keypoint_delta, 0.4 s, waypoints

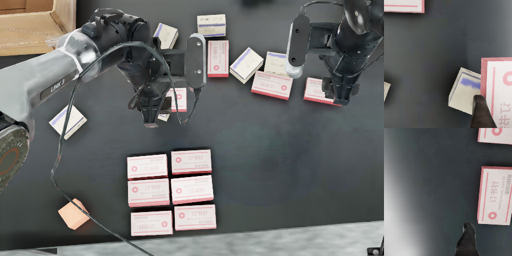R 203 757 328, 1 100 0, 19 0 98, 55. L -76 780 304, 16 99 0, 0 0 -100, 38. Camera 853, -4 95 31, 100 4 0

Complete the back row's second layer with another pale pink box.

R504581508497500494502501502 L500500500500500507500500492
